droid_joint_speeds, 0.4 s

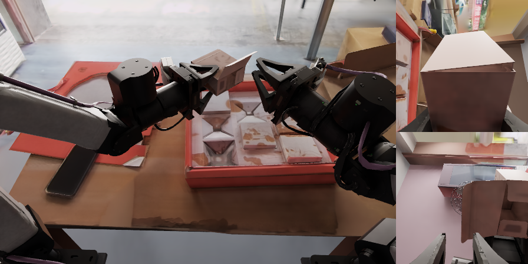R joints 35 52 19 44 -5 91, 264 -106 305, 75 63 19, 15 12 -98, 24. L joints -43 90 39 50 5 -87, 323 -19 244, 66 -76 -1, -3 -4 100, 43. Camera -152 -14 579, 69 4 -73, 3 -100 -3

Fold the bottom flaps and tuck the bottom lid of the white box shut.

[-0.02, -0.01, -0.18, 0.18, -0.02, 0.00, 0.73, 0.01, -0.01, 0.01, -0.03, 0.02, 0.66, 0.58]
